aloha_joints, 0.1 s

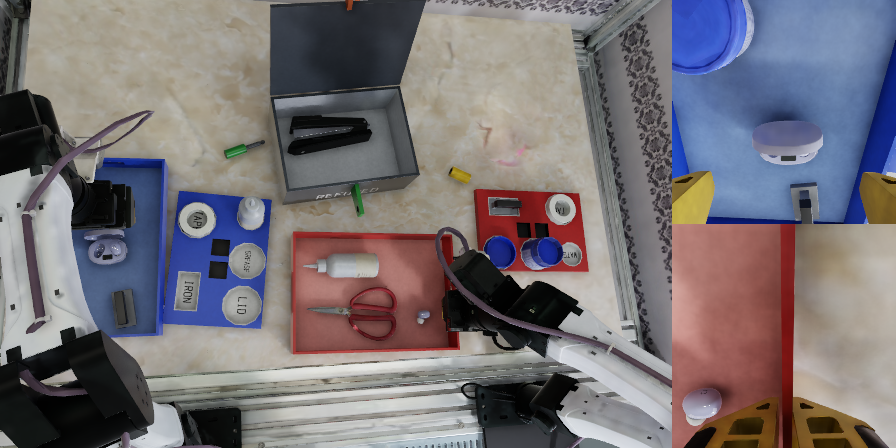R joints 40 80 42 -49 2 42, 172 -170 37, 8 0 -100, -4 -100 0, 4. L joints 21 106 88 -71 0 17, 329 416 111, 0 1 -100, 3 -100 -1, 72. Camera 153 202 860, 20 -19 -96, -5 -98 19
[0.372, 1.858, 1.542, -1.246, 0.006, 0.297, 0.77, 0.703, 1.390, 0.735, -0.850, 0.039, 0.737, 0.04]

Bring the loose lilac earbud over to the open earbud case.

[0.372, 1.858, 1.542, -1.246, 0.006, 0.297, 0.77, 0.701, 1.374, 0.724, -0.853, 0.040, 0.715, 0.26]
